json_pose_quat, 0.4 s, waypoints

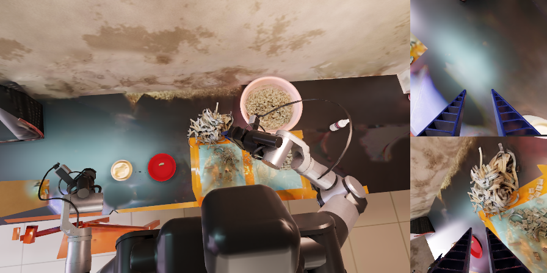R 378 -70 163, 47 48 -74, -46 -58 -67, 24. L 287 562 93, 50 43 -75, 65 -76 0, 43. Camera 141 39 1121, 24 -3 -97, -10 -99 0
{"right": {"position": [0.378, -0.070, 0.163], "rotation": [0.326, -0.877, 0.319, -0.149], "gripper": 0.024}, "left": {"position": [0.287, 0.562, 0.093], "rotation": [0.121, -0.879, -0.324, -0.329], "gripper": 0.043}}

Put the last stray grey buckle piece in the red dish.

{"left": {"position": [0.240, 0.706, 0.068], "rotation": [0.176, -0.825, -0.399, -0.359], "gripper": 0.044}}
